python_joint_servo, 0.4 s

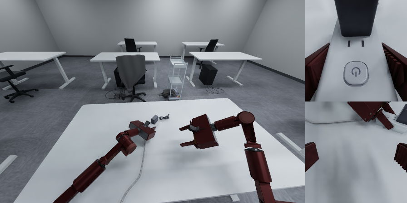R joints 154 -71 -94 -90 72 105 -51, 562 -170 136, 13 76 -64, 99 -16 0, 92. L joints 34 97 -47 -76 -10 47 -10, 730 5 17, 67 -52 -53, -61 -79 0, 50. Base. Camera 219 1 639, 80 -1 -60, 0 -100 1
right.servo_j([2.680, -1.242, -1.637, -1.565, 1.259, 1.837, -0.895])
right.gripper.move(0.092)
left.servo_j([0.596, 1.687, -0.823, -1.323, -0.168, 0.818, -0.168])
left.gripper.move(0.050)
base.move(0.000, 0.000, 0.000)

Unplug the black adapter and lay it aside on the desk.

right.servo_j([2.691, -1.250, -1.648, -1.552, 1.251, 1.834, -0.899])
left.servo_j([0.592, 1.686, -0.824, -1.330, -0.174, 0.829, -0.167])
left.gripper.move(0.008)
base.move(0.000, 0.000, -0.001)
